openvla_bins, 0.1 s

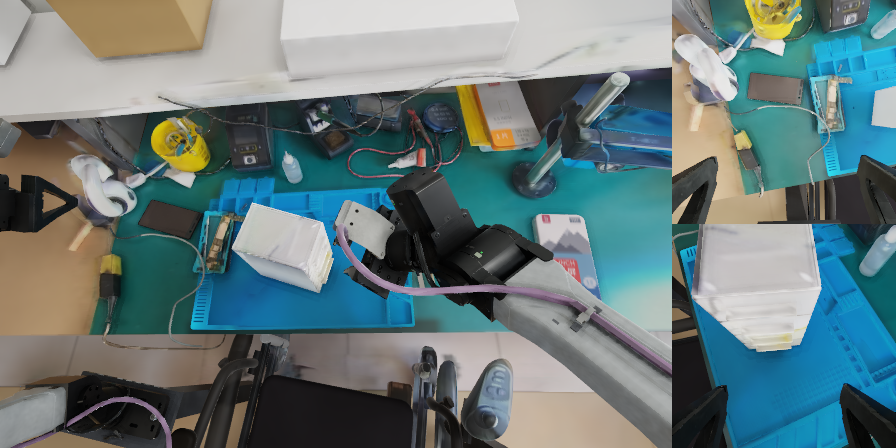R 38 45 552, -56 8 83, 37 -87 33, 70. L -416 -35 480, 18 -6 98, 98 12 -18, 90. Camera 698, -9 -39 -92

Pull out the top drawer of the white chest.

126 128 129 128 127 127 196 128 128 128 128 128 128 255
